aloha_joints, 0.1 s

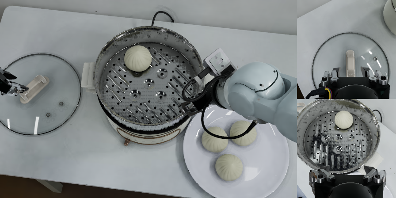R joints 54 45 -102 108 111 -36 11, 496 -107 251, 30 30 -90, 71 -70 0, 89. L joints -47 -37 127 -80 -92 14 19, 543 389 111, 34 -24 -91, -57 -82 0, 54. Camera 112 -37 1138, 38 4 -92, 11 -99 0
[-0.826, -0.646, 2.213, -1.390, -1.608, 0.249, 0.324, 0.61, 0.940, 0.777, -1.782, 1.892, 1.930, -0.636, 0.193, 1.00]

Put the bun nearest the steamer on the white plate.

[-0.826, -0.646, 2.213, -1.390, -1.608, 0.249, 0.324, 0.63, 0.890, 0.995, -1.728, 1.745, 2.155, -0.597, 0.323, 1.00]
